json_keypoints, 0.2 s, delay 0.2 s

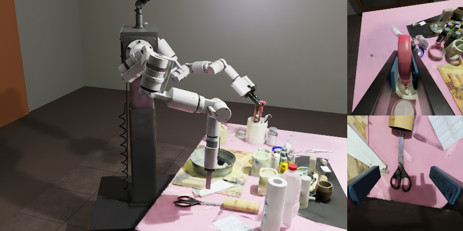R 269 -650 120, -5 1 -100, -19 -98 0, 78. L 647 -12 219, 61 -49 -62, -62 -78 0, 14. Base. Camera 39 -2029 905, 6 94 -34, 100 -6 0
{"right": {"points": [274.5, -651.2, 240.2, 278.0, -602.0, 120.3, 259.3, -698.1, 120.3]}, "left": {"points": [573.2, 46.9, 294.3, 635.8, -25.1, 219.5, 657.3, 1.7, 219.5]}, "base": [0.0, 0.0, 0.000]}

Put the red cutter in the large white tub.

{"right": {"points": [262.1, -646.2, 203.0, 267.6, -598.5, 82.8, 246.9, -693.5, 83.5]}, "left": {"points": [573.2, 46.5, 294.9, 640.3, -20.0, 220.3, 652.8, -4.4, 220.3]}}
